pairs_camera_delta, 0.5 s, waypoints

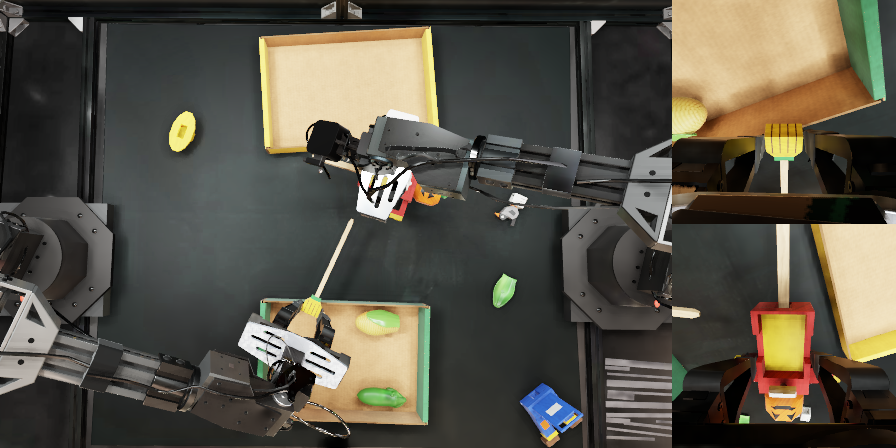R 91 -68 768, 14 11 98, 32 -95 6, 51. L -39 134 761, 13 -31 94, -91 -42 -1, 28. Camera 847, 0 -7 -100

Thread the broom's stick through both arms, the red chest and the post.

R: position x=+0 y=+0 z=+0 grip=-13 | L: position x=+56 y=+29 z=-10 rotation rx=-1.9 ry=+1.2 rz=-5.4 grip=-11
